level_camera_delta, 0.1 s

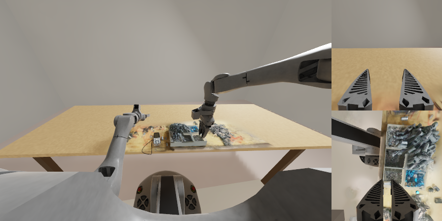R 259 464 493, 1 100 -1, -12 1 99, 27. L -213 461 751, 0 45 89, 100 -1 1, 119. Base. Camera 554, 0 48 88, 100 -1 0

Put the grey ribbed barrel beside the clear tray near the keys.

R548499505500500500490 L500500500500500500500 B500500500
